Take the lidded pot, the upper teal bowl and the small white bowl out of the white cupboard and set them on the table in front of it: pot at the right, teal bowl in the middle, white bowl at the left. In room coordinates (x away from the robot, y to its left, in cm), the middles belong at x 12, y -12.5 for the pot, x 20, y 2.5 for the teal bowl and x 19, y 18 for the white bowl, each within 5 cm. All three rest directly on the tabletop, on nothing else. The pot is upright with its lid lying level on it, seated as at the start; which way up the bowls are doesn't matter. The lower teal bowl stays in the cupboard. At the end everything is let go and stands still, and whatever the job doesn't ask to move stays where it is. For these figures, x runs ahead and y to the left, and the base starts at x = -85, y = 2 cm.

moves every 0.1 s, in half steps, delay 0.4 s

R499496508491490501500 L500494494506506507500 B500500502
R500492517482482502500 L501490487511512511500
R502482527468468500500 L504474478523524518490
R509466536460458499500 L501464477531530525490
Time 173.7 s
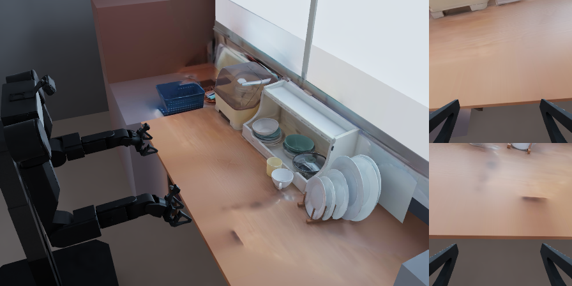C534 R469793552581553523536485408099e363770501 L422794676576552539537515408099e310770639

R516450545457452496500 L505456472533534526487
R516448547457452496500 L510448470533536526493
R510456545456452497500 L514444469533536524489
R510458545456452497500 L514444471535536525493
R512458546456452497500 L512450470535536527488
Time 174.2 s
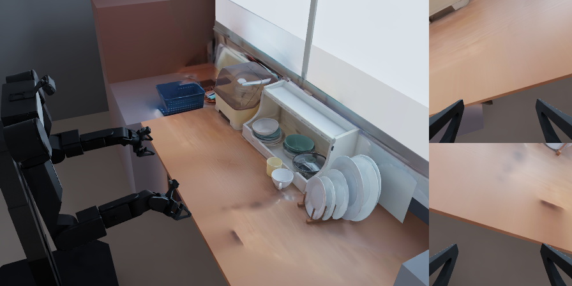C534 R466794559570565530560468427099e371766497 L420793670571562533515533407087e309768645

R512462546458452498500 L512448470533536524492
R513468542457454500500 L511450472532536523489
R511476537454456501500 L511454472532534523494
R515478534459460501500 L512458475526530521492
R515478532465466501500 L512462475519526516495
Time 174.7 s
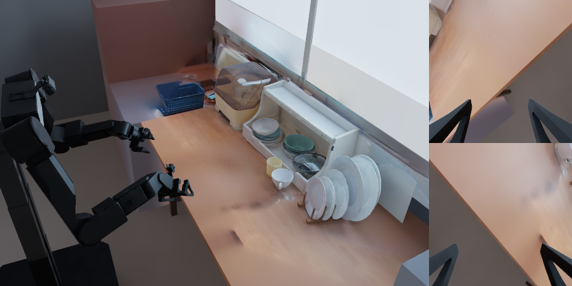C534 R465786572555578531584450479099e393756495 L420785661562573530473555421067e314762658

R509486525476478501500 L508470486515518510495
R503490529485484500500 L506478490512514507500
R499496525490488503500 L504484495509508506500
R503494520493492501500 L505486498506506502500
R507490514 L506488500
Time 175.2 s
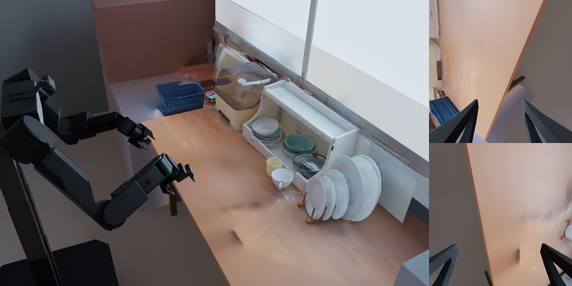C534 R465781579544588519583452529099e411744502 L421777654554578531442561446053e324756666

R503492514 L504490501
R501494513 L505490504
R501494513 L503490503
R501494513 L503490503
R501494513 L504492501
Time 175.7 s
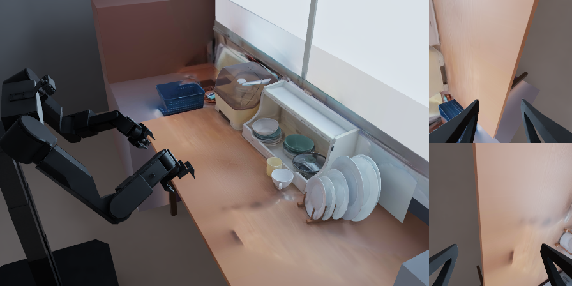C534 R465781582541590515581456539099e415740506 L421776652552579533436561453052e328754667

R502494512
R502496505
hold
hold
hold
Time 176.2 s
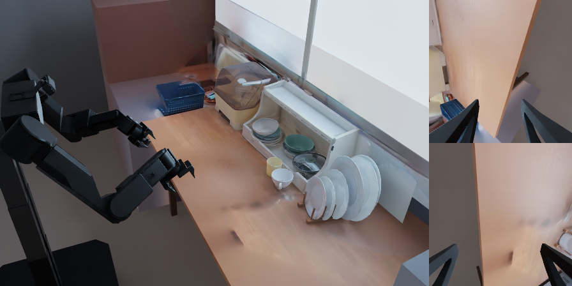C534 R465780583541590516581456540099e415740507 L422775652553578533437562453052e328754667

B505500500
B510500500
B515500500
B519500500
B521500500
B521500500
B521500500
B521500500
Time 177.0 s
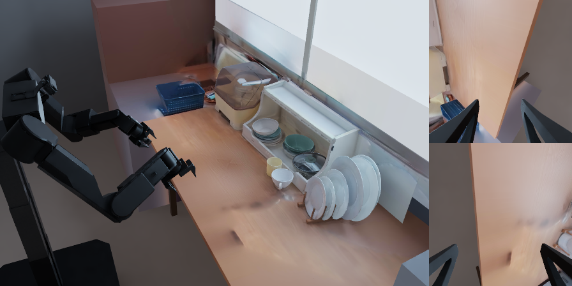C534 R467780584541590516581456540099e417740508 L423775653553579533437562453052e330754668

B521500500
B521500500
B521499500
B520499500
B520499500
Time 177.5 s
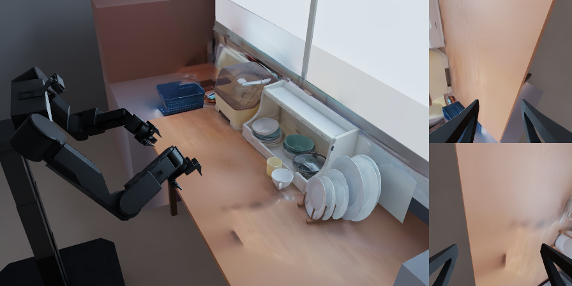C534 R473780587541590516581456540099e424740511 L430774656553578533437562453052e336754671

B520499500
B521499500
B521499500
B521499500
B521499500
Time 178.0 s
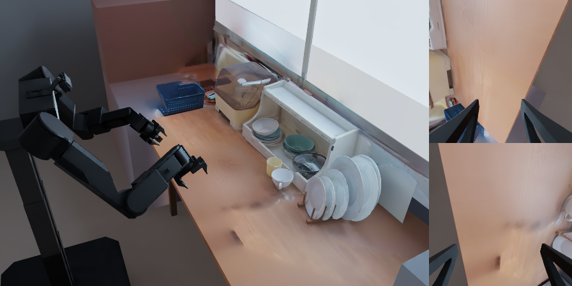C534 R479780589541590516581456540099e429740513 L435774658553578533437562453052e341754673

B521499500
B521499500
B521499500
B521499500
B520499500
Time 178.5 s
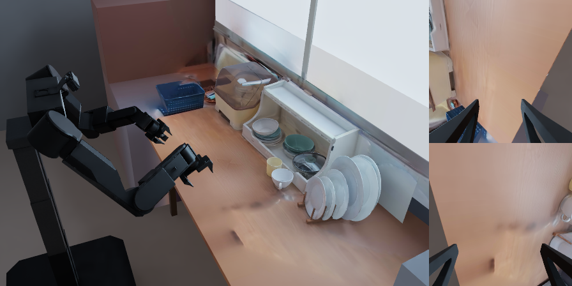C534 R485780591541590516581456540099e435740515 L441774660553578533437562453052e347754675

B520499500
B520499500
B520499500
B521498500
B521498500
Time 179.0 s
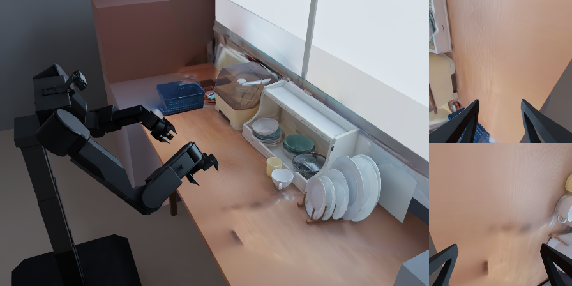C534 R491780593541590516581456540099e441740518 L447774662553578533437562453052e353754678

B521498500
B521499500
B521499500
B521499500
B521499500
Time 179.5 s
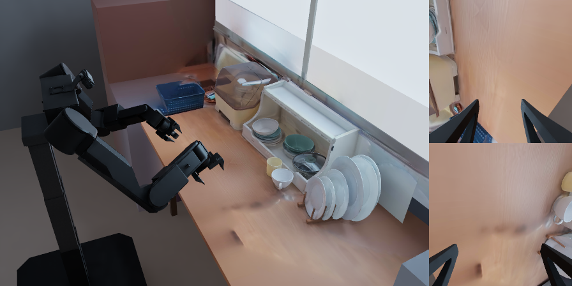C534 R497780596541590516581456540099e447740520 L453774665553578533437562453052e359754680

B521499500
B521499500
B520499500
B520498500
B520498500
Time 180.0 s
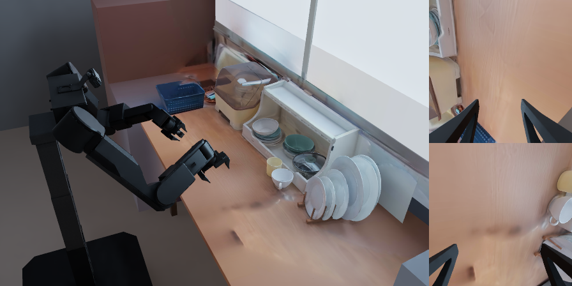C534 R503780598541590516581456540099e453740522 L459774667553578533437562453052e365754682

B521498500
B521499500
B521499500
B521499500
B521499500
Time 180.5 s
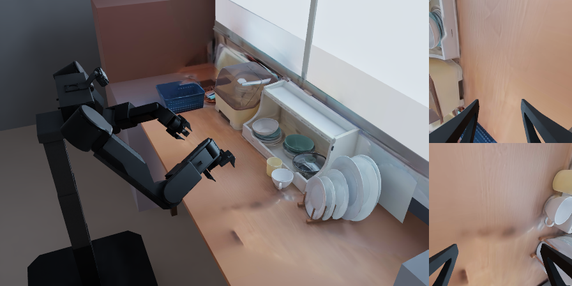C534 R508780600541590516581456540099e459740524 L465774669553578533437562453052e371754684

B521499500
B521499500
B521499500
B520498500
B520498500
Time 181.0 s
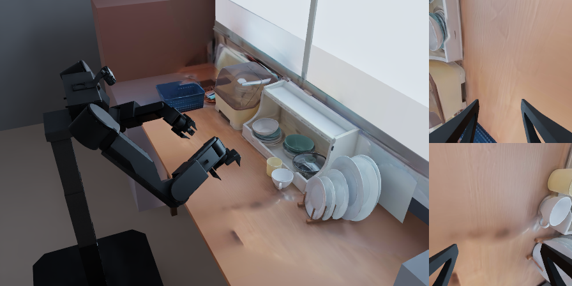C534 R514780602541590516581456540099e465740527 L471774671553578533437562453052e377754687

B520498500
B521499500
B521499500
B521499500
B521499500
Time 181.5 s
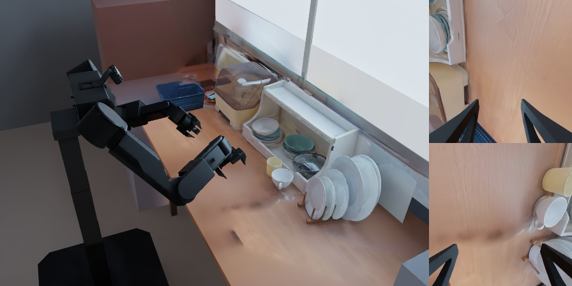C534 R520780605541590516581456540099e471740529 L477774674553578533437562453052e383754689

B521499500
B521499500
B521499500
B521499500
B520498500
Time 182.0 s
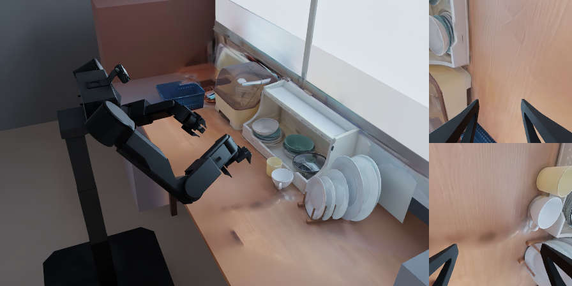C534 R526780607541590516581456540099e476740531 L483774676553578533437562453052e389754691

B520498500
B520498500
B520499500
B521499500
B521499500
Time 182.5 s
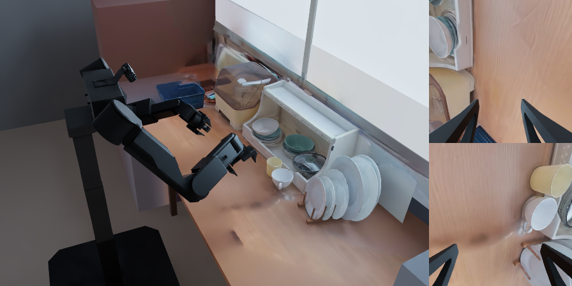C534 R532780609541590516581456540099e482740534 L489774678553578533437562453052e395754693

B521499500
B521499500
B521499500
B521499500
B521499500
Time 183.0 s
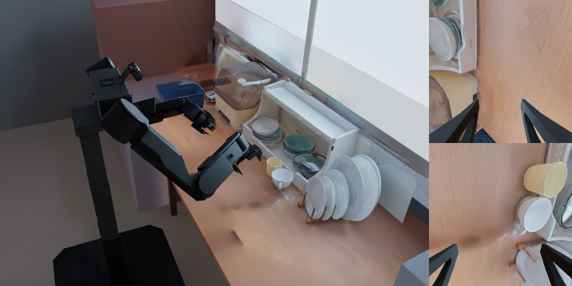C534 R539780612541590516581456540099e489740536 L495774681553578533437562453052e401754696

B521498500
B521498500
B520498500
B520499500
B520499500
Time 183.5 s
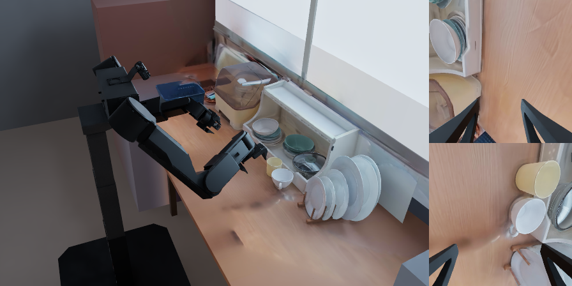C534 R544780614541590516581456540099e494740538 L501774683553578533437562453052e407754698

B521499500
B521499500
B521499500
B521499500
B521499500
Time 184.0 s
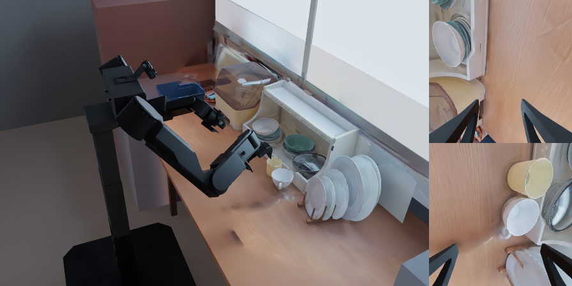C534 R550780616541590516581456540099e500740540 L507774685553578533437562453052e413754700

B521498500
B521498500
B521498500
B521499500
B521499500
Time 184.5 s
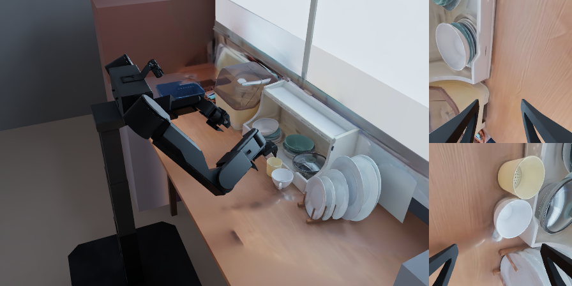C534 R556780618541590516581456540099e506740543 L513774687553578533437562453051e419754703

B520499500
B520499500
B520499500
B521499500
B521499500
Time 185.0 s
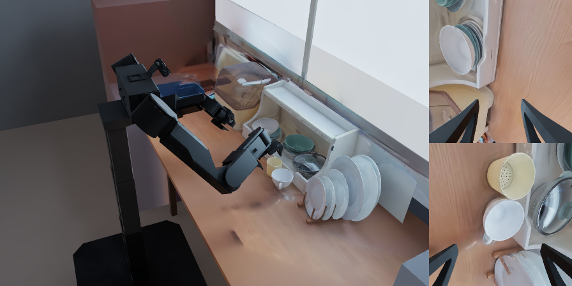C534 R562780621541590516581456540099e512740545 L519774690553578533437562453051e425754705

B521499500
B521498500
B521498500
B521498500
B521499500
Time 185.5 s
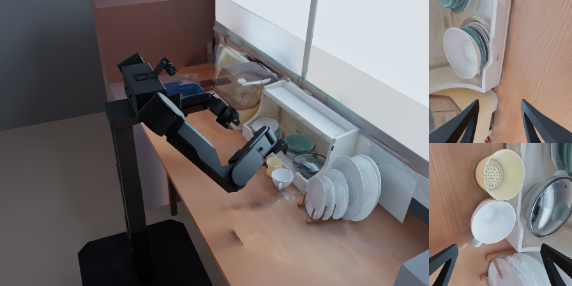C534 R568780623541590516581456540099e518740547 L525774692553578533437562453051e431754707

B520499500
B520499500
B520499500
B520499500
B521499500
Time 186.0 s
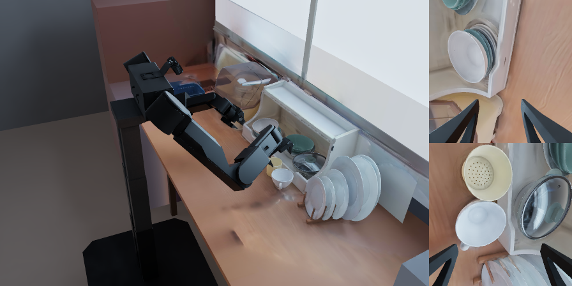C534 R574780625541590516581456540099e524740549 L531774694553578533437562453051e437754709

B521499500
B521498500
B521498500
B521498500
B516499500
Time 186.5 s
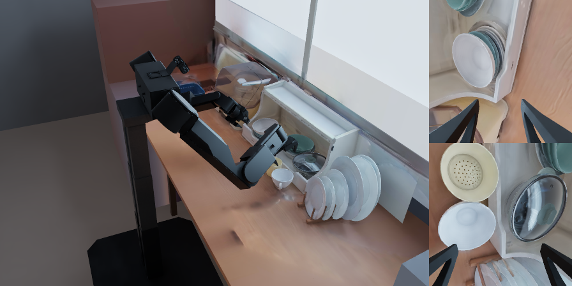C534 R580780628541590516581456540099e530740552 L537774697553578533437562453051e443754712

B511499500
B506499500
hold
hold
hold
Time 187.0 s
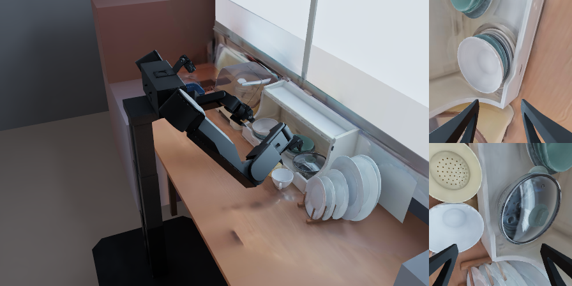C534 R586780630541590516581456540099e535740554 L542774699553578533437562453051e448754714

R513514516501516498500 L503518508497504501480
R526528532501530496500 L509534514497510501480
R524530548502534501500 L510550528501508503482
R529520546502536501500 L515556532503504503492
R537516526500522500500 L516546524
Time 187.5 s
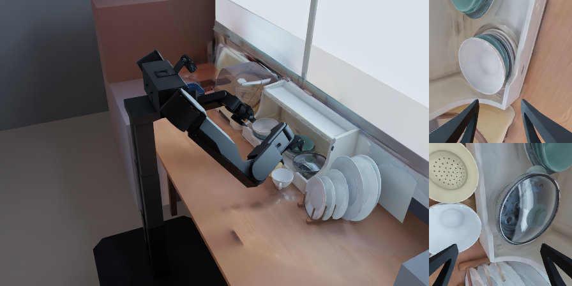C534 R587780630542589515581455537099e536740555 L543774698554578531437562454046e449754714

R536520508500506500500 L519532518
R525516491 L513516511
R509512488 L509506506
R502504494 L504502500
R502502494 L506500500
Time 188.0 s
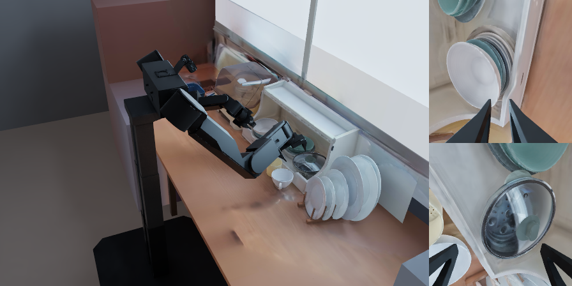C534 R595785640547588507587453517099e536742569 L547785703555579527434561457022e448752717

R502500494 L506500500
R502500494 L506500500
R501500496 L504500500
R501500496
hold
hold
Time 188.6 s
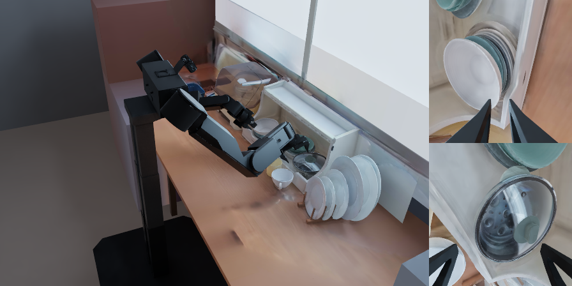C534 R596787639546588506587453517099e537741569 L547785704555579528434561457022e449752717

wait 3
R507504499 L505506498
R513510499 L509512499500504500500
R516510498 L510512497
R517510496 L508512501
R518512499 L510514502500502500500
R514512497 L509514499
R513512499 L507512499
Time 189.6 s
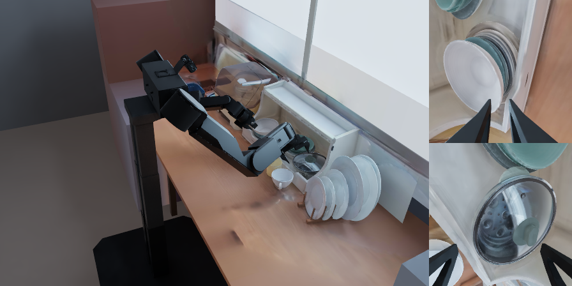C534 R597788640547588506587453517099e538740570 L549787704555579528434562458022e450751717

R514512503 L509510499
R512510503 L508508497
R510510506499500504500 L507510499
R509512510 L507512499
R507510509 L505510498
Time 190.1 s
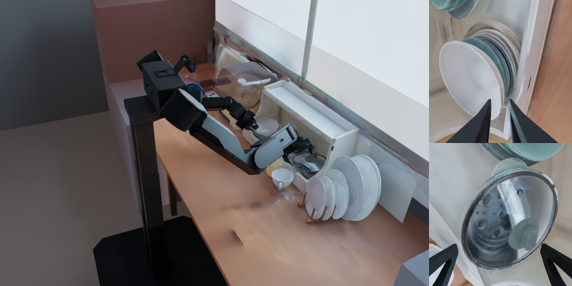C534 R601790638547588505586453517099e539738570 L550789705556578527433562459022e451750717

R505510509 L507510499
R505512509 L509510499
R504508510 L507510499
R503510510 L503506497
R504510510 L501502496
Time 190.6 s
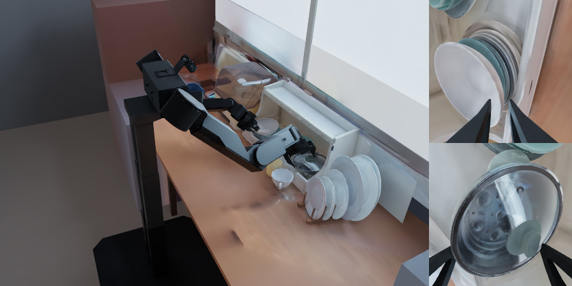C534 R604793638546589505587454517099e541736572 L552792706556579527433562459022e452750717

R503510510 L502500494
R498504510 L502500494498502499479
R496500509 L501500496498502499479
R496500511 L500500500500500500492
R496500511 L498500499499500502495
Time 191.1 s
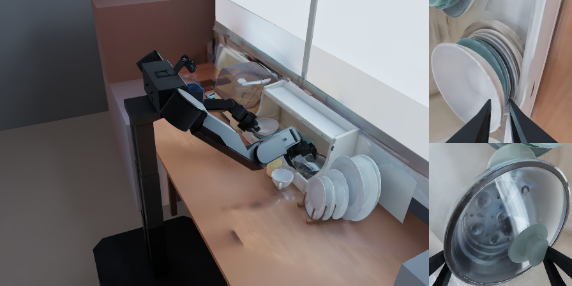C534 R605796638546589504587454517099e542735574 L553793706555579527433562459022e453750717

R496500511 L499500497499500502495
R496500509 L500500500500500500495
R497500507
hold
hold
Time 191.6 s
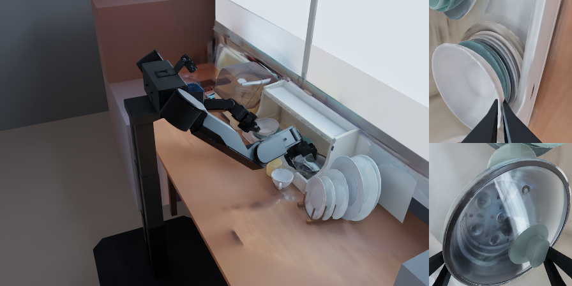C534 R606796638546589504587454517099e542735574 L553793706556579527433562459005e454750717

hold
R501500498500502500485
R501500498500502500485
R500502500500500500486
R500502500500500500486
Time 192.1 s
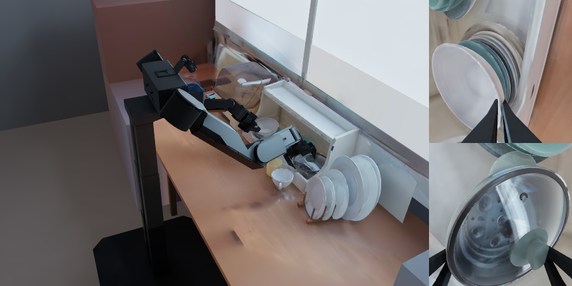C534 R605796639546589505587454517099e542735575 L553793706556579527433562459005e454750717

R501500498500500500486
R502500494500484500490 L500490500
R503498488500468500490 L500480500
R506496474496462499490 L500472500
R510496465495462496490 L503464499
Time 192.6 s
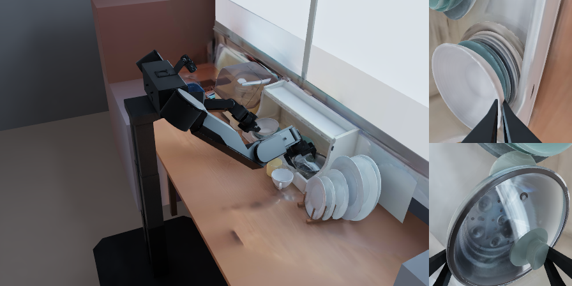C534 R605796639546589505587454517098e542734575 L553793706556579527433562459005e454750717

R511494468495462496490 L506456500
R511490468497462497490 L510450502499500493495
R507464473497466497490 L508446501499502491495
R503438475496472494490 L505446504501502492495
R490418492501480492490 L496452505501502492495
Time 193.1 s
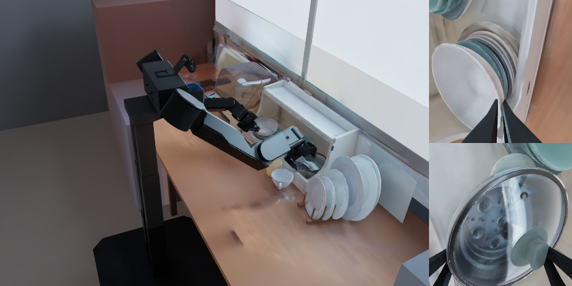C534 R605796639541589519580455540098e545730570 L552791705553581527430559459005e454750717

R485408505504488489490 L494458509501502492495
R483410515510492491490 L492466510
R490438513509494493490 L493478506
R487456506508494497490 L491482505
R483464495503496497490 L491482505
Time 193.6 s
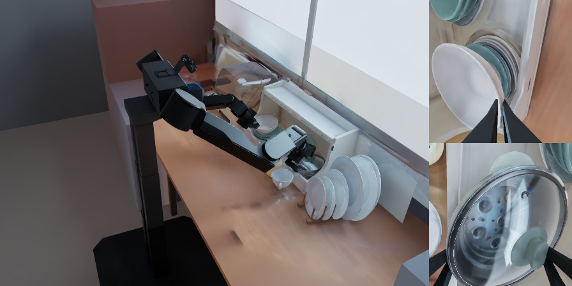C534 R601790632534591523569459560098e548724562 L551785703554580525430560460005e453750717

R483464493506496496490 L489484506
R484466498506496496490 L491484507501502498495
R487470499505498498490 L491486507
R489472500505498498490 L494484509
R493472497506498496490 L493484506
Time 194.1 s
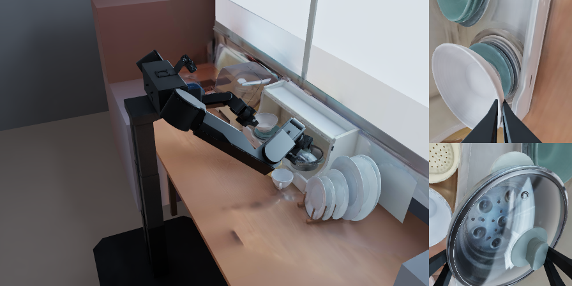C534 R597781633535590526566457561098e548723557 L550782703555579525431561461005e452749718

R491474496505498498490 L494486504
R489474496 L493486506
R494478498506498496490 L493488508
R498482499506498496490 L494488509
R500486496 L496488509
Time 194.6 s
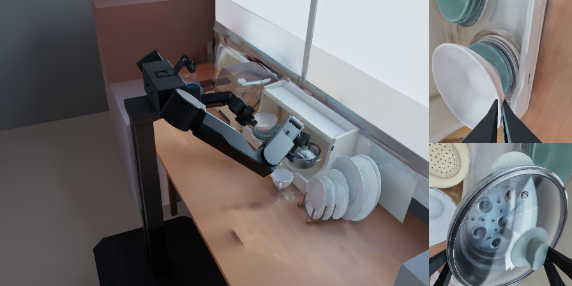C534 R594777633535590526565457562098e547725555 L549782703555580524430560462005e452749719

R502486494 L497488507
R502486494 L498490506
R501486496 L497494501
R501488496
R500494500
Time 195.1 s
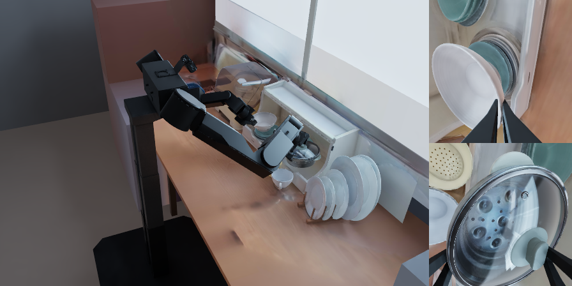C534 R593776633534590527565456562098e547725554 L549781703556579525430561462005e451749719

hold
hold
hold
R477498489 L484500496498506499495
R455498478 L469500492498510499495
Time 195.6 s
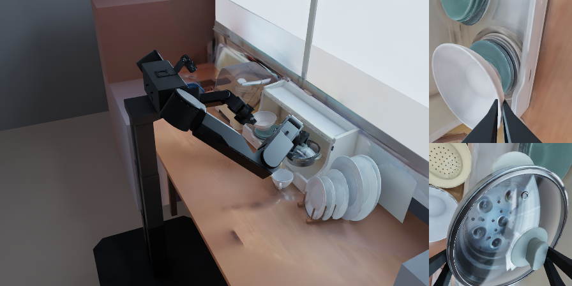C534 R593774633536589528564455562098e546725552 L548780703556579525431561462005e450749720

R423498465502494501490 L443502486500514500495
R400504458500492500490 L433502478498518499495
R392500457501494498490 L423498472499524497495
R393494460503494499490e458518432 L418496474501524498495
R394490462503492499490e463506431 L415498475501524498495
R398490453498490495490 L419502472501524498495
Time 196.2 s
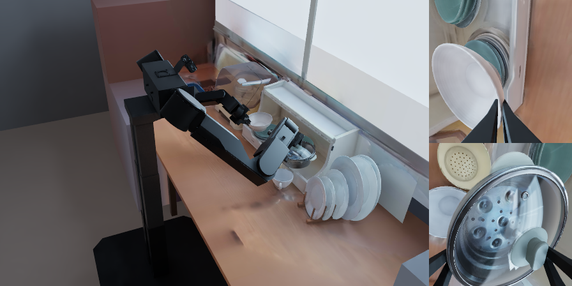C534 R581774625536589528564455562098e540731544 L539781701558579518427561467005e441747723

R390502458500492500490 L431522479503518499495
R381504459501492503490 L444540480500516500495
R388502456500492500490 L462560483499510502496
R391500455500492500490 L476570490501506503496
R415528466 L489572496
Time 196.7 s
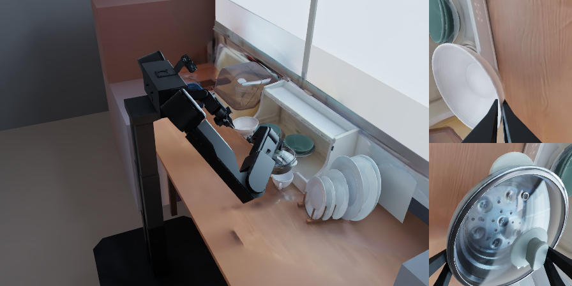C534 R559773615537589529562454563098e530735528 L521781696562578506424561480005e425743728

R433558478 L492576503501498507495
R460584486 L493568502502498507495
R474590494e470520494 L499558491
R492584499e485514505 L499546487
R493578495494500504490 L498538488
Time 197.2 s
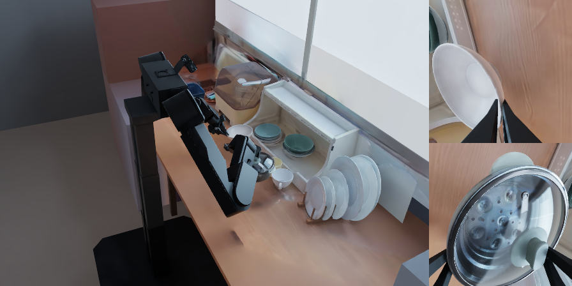C534 R536777605536588531559453565098e518738516 L515792694564577501424563485005e418742728

R488562497496500505490 L497532490
R480550501497500507490 L500530489
R483532504498500506490 L501524487
R487520506 L500520489
R486516509 L500514489
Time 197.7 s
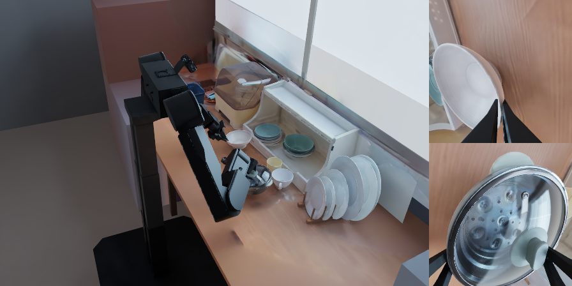C534 R534792603538587531559452565098e511741513 L514801695562578502423562485005e418744727

R486516509 L500514489
R486516509 L500512489
R486516509 L500514489
R489512506 L499510491
R492506503 L500506496
R500502500 L499504497
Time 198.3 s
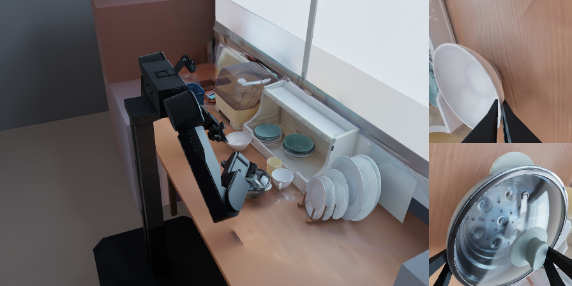C534 R534796602536588530560453565098e511742513 L514803695562578502423561485005e419744726

hold
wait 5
R499500502500500500514 L498502499500500500518
L498502499500500500517
L498500499500500500514
R500500500
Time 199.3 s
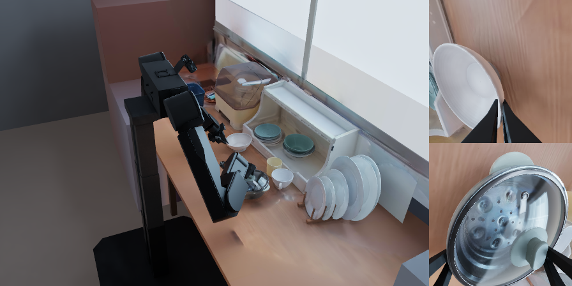C534 R532798603535589530560454566098e510743514 L514804693562579502422561485005e419745725

R500488500 L483482500
R496476499 L470462501
R490460494 L491432494
R488450487 L526412504503500499500
R488440470 L584404495504502495500
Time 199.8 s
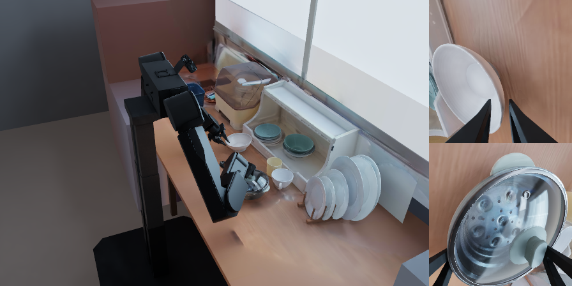C534 R532797603535589530560455565099e510743514 L514804693562579502422561485022e419745725

R492434450 L627400490504502491500
R513456424 L646424475499500491500
R528482414 L642454484501498496500
R539498404493502497500 L635474485501496503500
R537498414492502499500 L634480483503498503500
